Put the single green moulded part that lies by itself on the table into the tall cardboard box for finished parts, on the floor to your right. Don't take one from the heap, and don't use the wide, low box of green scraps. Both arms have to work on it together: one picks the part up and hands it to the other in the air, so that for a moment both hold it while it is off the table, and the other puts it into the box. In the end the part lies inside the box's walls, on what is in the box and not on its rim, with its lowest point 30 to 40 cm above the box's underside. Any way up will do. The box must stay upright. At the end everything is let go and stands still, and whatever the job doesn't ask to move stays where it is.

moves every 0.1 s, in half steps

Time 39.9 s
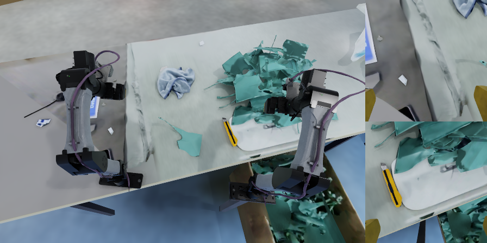C560 R599660358505589545599500490094 L423658377506588547599499490094

L506506500502508502500
L514512501502518506500
L524522499505532510500
L534524498509544514500
L538522498513550515491
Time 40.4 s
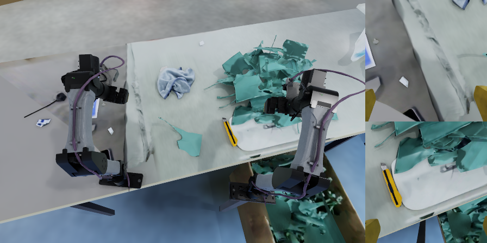C560 R599660358505589545599500490094 L425663377507589545598503479094

L542518500515554515491
L544518502517556513490
L544520504517556513494
L544520504515556513500
L546518504517556513500
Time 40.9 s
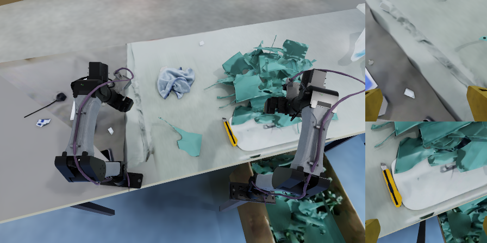C560 R599660358505589545599500490094 L433670376513588546584515448081

L546520504517558513500
L546522502515558511500
L546520502515558511500
L548520503515558511500
L550522501515558511500
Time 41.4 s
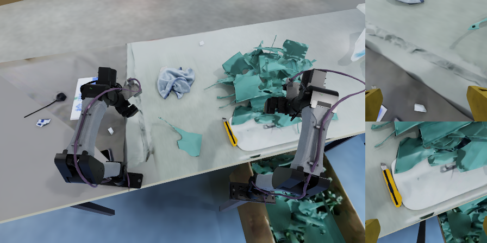C560 R599660358505589545599500490094 L440677377520587545560525424081

L548524499515558511500
L548526499515556511500
L548526499515556511500
L550526499513558511500
L548528501513558511500
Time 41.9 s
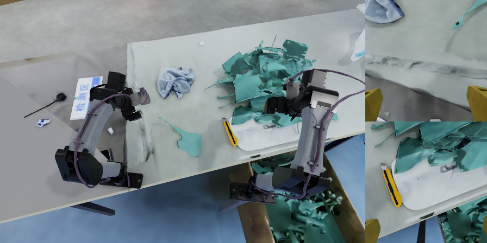C560 R599660358505589545599500490094 L447684377526587543530535411081

L548534501511558511500
L548540501509556512500
L550542499509556512500
L550540499509556512500
L550542499509558510500
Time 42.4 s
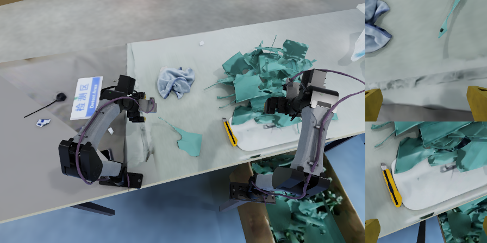C560 R599660358505589545599500490094 L455692377530587538496541409081

L550544501507558510500
L552548499507556512500
L554548497507556512500
L554552497507556512500
L550556501507556512500
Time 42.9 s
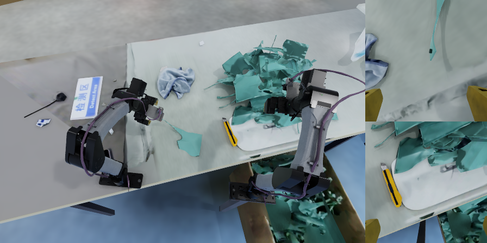C560 R599660358505589545599500490094 L463700378533589532465543417081

L546560502507550510500
L542558502506544508500
L538548500504536506500
L528530501502524504500
L520526501500516502500
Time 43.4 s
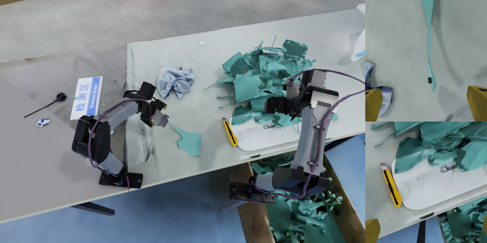C560 R599660358505589545599500490094 L470711380534590527443543430081

L516526499500510500500
L514528497498506500500
L512530493496504500500
L512528495496504500500
L510526495
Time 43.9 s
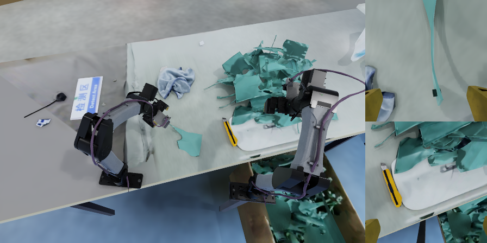C560 R599660358505589545599500490094 L472714381535589528441544433081

L510526493494504500500
L508526494494504500500
L506522492494502500500
L503518488494502500500
L503514486494502500500
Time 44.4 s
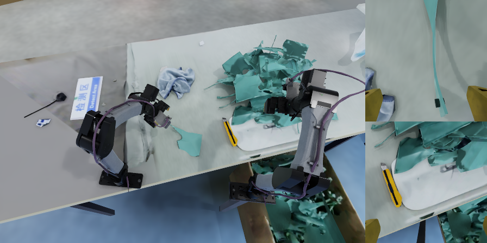C560 R599660358505589545599500490094 L473716382535589528441545433081

L503512486494502502500
L501512486494502502500
L501512486492502502500
L499510488492502500500
L499510490494500500500
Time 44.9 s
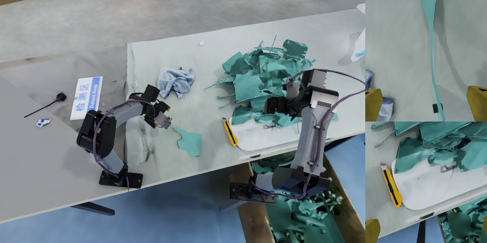C560 R599660358505589545599500490094 L473717382535590527440544433081

L499506490
L500502492
L502500496
L502498498
L502496500
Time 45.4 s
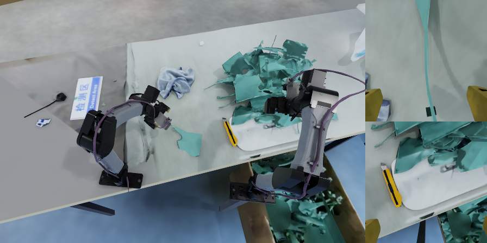C560 R599660358505589545599500490094 L473718380534590526440542432081

L504496500
L504496500
L502496500
L502496502
hold
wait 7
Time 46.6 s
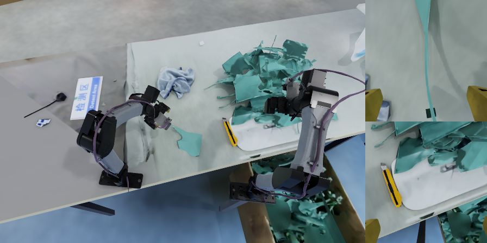C560 R599660358505589545599500490094 L473718380535590525440542432081

R492502504504494498500 L512512501506496506480
R486504507506486496500 L524526501511492513480
R475504513512474491500 L526534501515488515460
R463500522519462487500 L514540503513486517460
R455500528525456485500 L495532512511484515460
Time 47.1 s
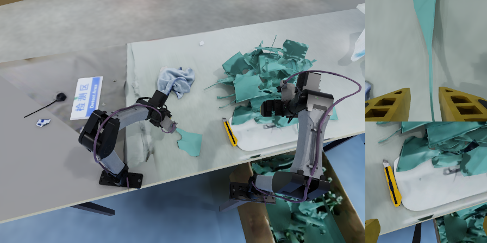C560 R595663358503588547600496501094 L479721378531591529439542433019

R454498530527452485500 L489522517509488512474
R454496532529452484495 L487514515506490508489
R452494535531452484495 L489514511504494508500
R450494533531450484495 L488514509504494508500
R448492531531450482500 L488514509504496508500
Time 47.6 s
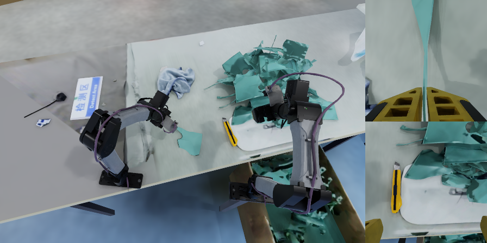C560 R587665360496582557596486526089 L479721379529590532440543432004

R447492529533452482500 L490502507504496506497
R447492525533452482500 L488490505502498506497
R447492521535452484495 L490468499500494506497
R447490521535452484495 L492446494500490506497
R445490519537452482500 L495422482498478502497
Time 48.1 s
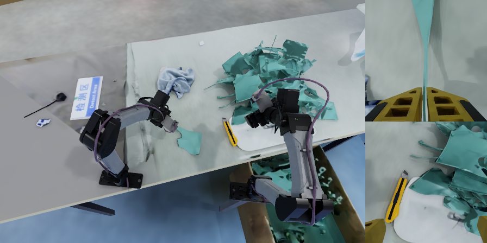C560 R576668362486573567581470550084 L478720379525591533442541430004

R443488517537452482500 L500404470498468498497
R443488515537454482500 L504398458496458492497
R443488513539454484500 L505402452493450488497
R442490509539456484494 L501414448489444489497
R442490507539456484494 L499422446487442489497
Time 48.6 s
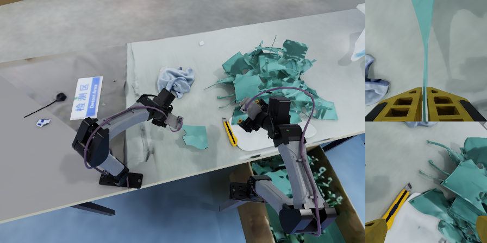C560 R566671361474563573561452563080 L481705372518592535461540417004

R442486503541456484495 L499426446489440489497
R442486501541456484500 L497426446489438489497
R444488497543456484500 L497426448491438488497
R444488495543458484500 L495426448491438488497
R444488493545458484495 L495426448491438488497
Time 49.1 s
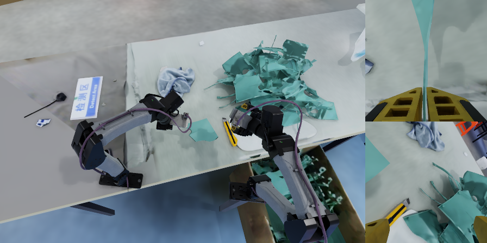C560 R556674359461552576537434565076 L483696362510593534492535407004

R443486491545458486495 L493428446491438488497
R445486489545460486500 L493430446491438488497
R447486485547460486500 L491434444491436490497
R447486481547460488500 L489442450492442492497
R449486479547462488500 L488452459492448494497
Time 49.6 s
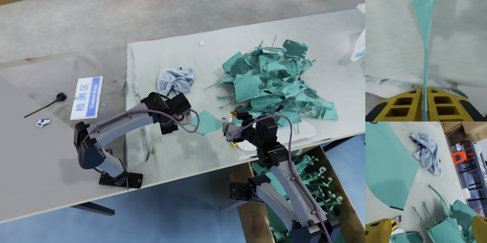C560 R548677354447540575515418555073 L486684352505594533525530408004

R461480486538472492500 L485470473494462498497
R465478488536476494494 L485480483496474500497
R469482490532478494494 L488484493498484500497
R471488485530478494500 L492484496500492498497
R473486485528480497500 L496482500
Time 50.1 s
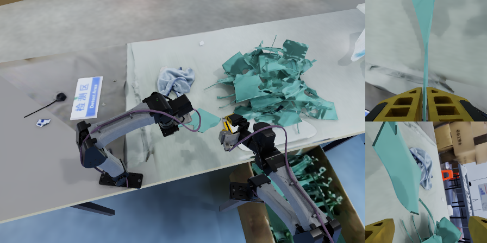C560 R543677351440532573504410543068 L484683349500595530537528411004

R477484487526482499500 L496482500
R477484487524484499500 L498484500
R477486487524484499500 L496488500
R477488487522484499500 L496492500
R483488491518488499500 L498494500
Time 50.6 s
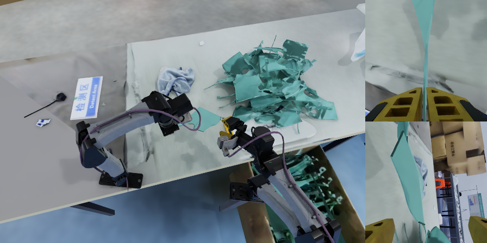C560 R539678348434526571498405533068 L484682349501595530538528412004

R488484495514492501500 L498494500
R490482497512494501500 L500494500
R492484498510494503500 L500494500
R494486498508496504500 L500496500
R494488498508496504500
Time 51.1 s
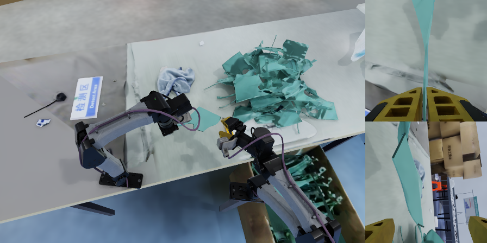C560 R539677348433523570497404529068 L484681349501595531538528412004

R494488498506498502500
R496492498
R498494500
hold
hold
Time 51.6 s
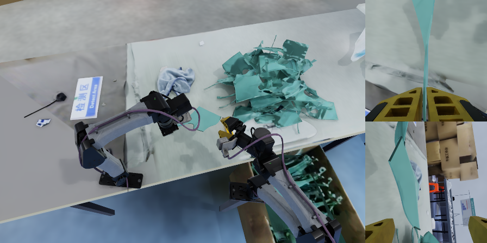C560 R538676348432521570497404527068 L484681349501595531538528412004

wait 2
R493514510508498492500
R483526519513496485500
R472542530519494479494
R470546534521494477494
R479526529521498483500
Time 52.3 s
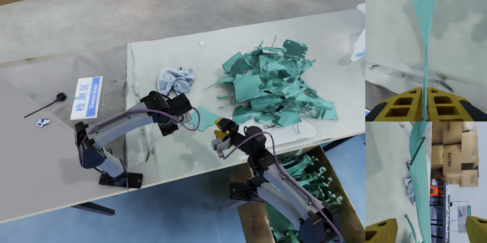C560 R533684351430525567486403522062 L484681349501595531538528412004

R483506529521500489500
R483498527520500491500
R481500527518500493500
R483502523514500493500
R487502521510502495493
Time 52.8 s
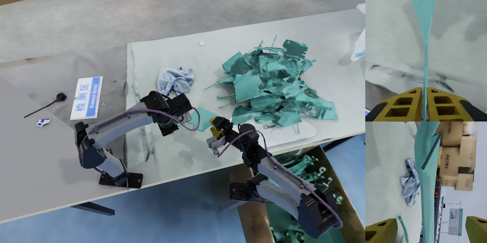C560 R529687356431525568479403514061 L484681349501595531538528412004

R489500517508502498493
R489492517510502499500
R489496517508502498500
R487496517506502498500
R491492515506502500500
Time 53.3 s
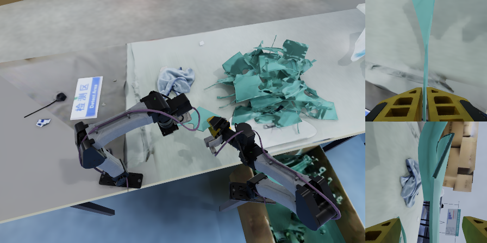C560 R527689358431525568477403512056 L484681349502595531538528412004

R495488510506502500460
R498482508506502502460
R498484508506502502464
R500494506502502500483
R502498506500504498491
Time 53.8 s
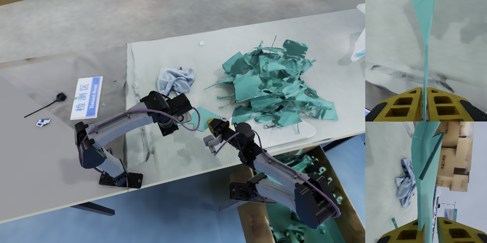C560 R526687358430522568479403509010 L484681349502595531538528412004

R502500506500502498491
R502500506500502498491
R502500504
hold
R502502504
R502502504
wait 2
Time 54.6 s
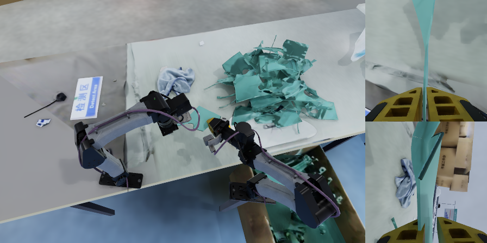C560 R526687359430522568479403509010 L484681350502595532538529412004

hold
L500502500498500500540
L500502500498500500540
L502502498498500500540
R496494494 L502502498498500502518
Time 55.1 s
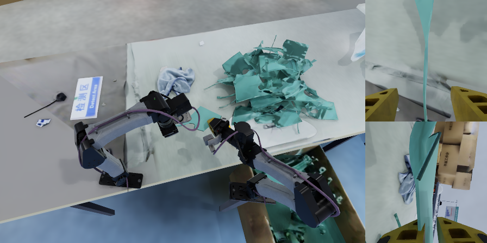C560 R527688360433525570476404511009 L484681350502595531538528412054

R494492494 L500502498500500502511
R496490494
R496492496
R496492496
R496492496
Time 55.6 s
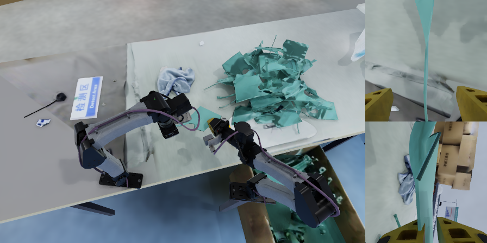C560 R527688360432524570476403510009 L484681350502595531539528412060

R498492496
R498494496
R512496505498506500491 L488494493502502496500
R525496515496514498491 L475490487504502492500
R549494525492524496491 L457480476507504486500
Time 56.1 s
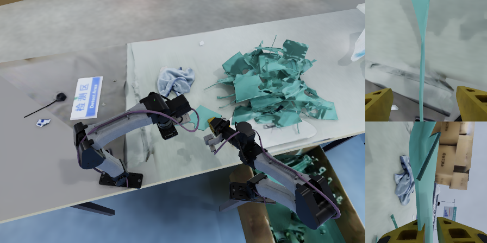C560 R528686360432522570478403510009 L482682348501595531538528412060

R572492538488536493491 L444466469511506477500
R586490542484542495491 L440458465513508473500
R590492537480546497491 L442462465511510473500
R594500529474546503491 L452472470509510478500
R595506523470548508491 L461480478507508484500
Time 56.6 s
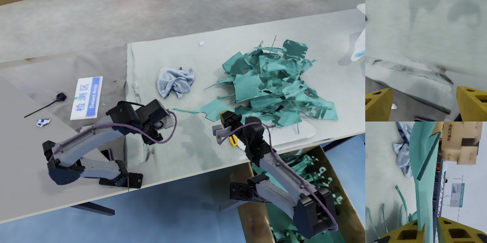C560 R543681367451525583484403520009 L470675341516591538539529413060

R599506519469550512491 L479490487503506490500
R599504515469550516491 L492496494502506494500
R601504509471550520491
R600504503473550521491
R598506499475550523491
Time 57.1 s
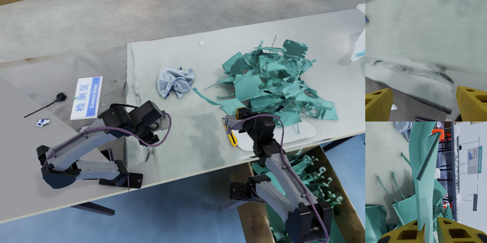C560 R562678370474532591505406535009 L468674340519591538538529412060

R596504495475550523491
R596502493477550525491
R598502489479550527491 L500496502
R597504487483550529491 L502496502
R597506485485550529491
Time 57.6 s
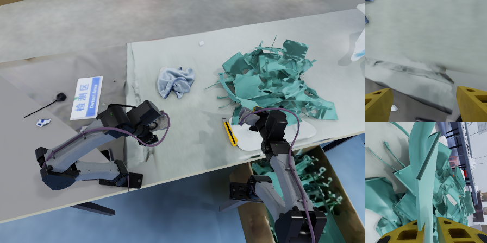C560 R581677370497538592532413537009 L468674340520590538538529412060

R593504483488548531491
R593500483490548531491
R591500479494548532491
R591502477494548532491
R589506471494546532491
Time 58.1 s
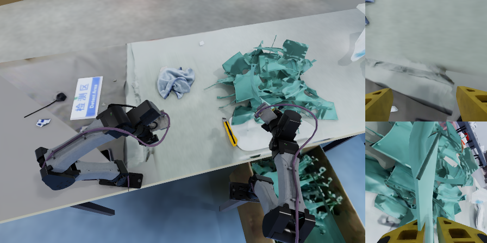C560 R600676366519541589558422524009 L468674340521590538538529412060

R587504469496546532491
R582502466500544534491
R578504464500544534491
R576506464502544534491
R576508466502544532491
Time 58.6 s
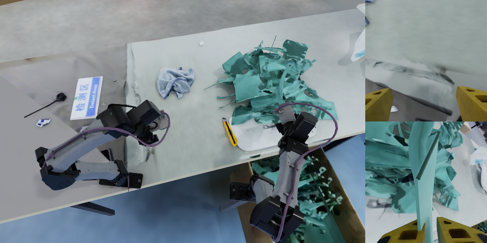C560 R618675360538544581575434500009 L468674340521590538538529412060

R576512466504544532491
R578514466504544532491
R578518468506546530491
R578518468508546530491
R581522470509546528491
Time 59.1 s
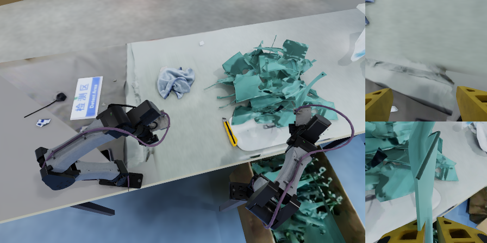C560 R634680353551551569583450475009 L468674340521590538538529412060

R587518469511550525491
R587518471513550521491
R587516471515552519491
R587518469517552517491
R589522469517554517491
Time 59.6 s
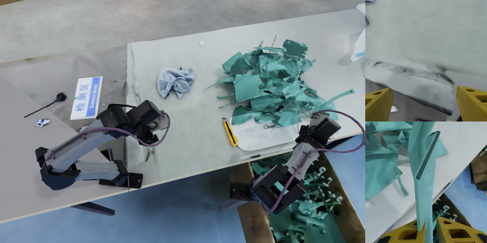C560 R649687348561556555578467447009 L468674340521590538538529412060

R587524469519554515491
R587526469519554515491
R584530468521554513491
R582532468521556513491
R578538468521556511491
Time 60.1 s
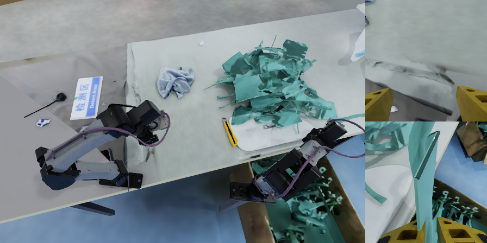C560 R663697342568561540560483422009 L468674340521590538538529412060

R576540466520556509491
R574544464522556507491
R572546460522558505491
R566548460522558505491
R562554459522558503491
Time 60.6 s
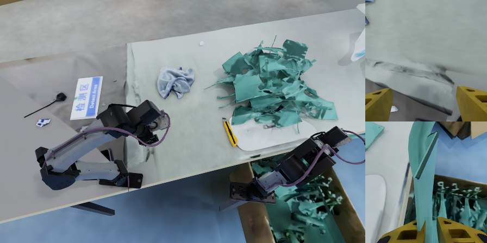C560 R674710336573563525533499406009 L468674340521590538538529412060

R558558457522558503491
R554560455522558501491
R548564453522560499491
R544566454522560499491
R540570452522560497491
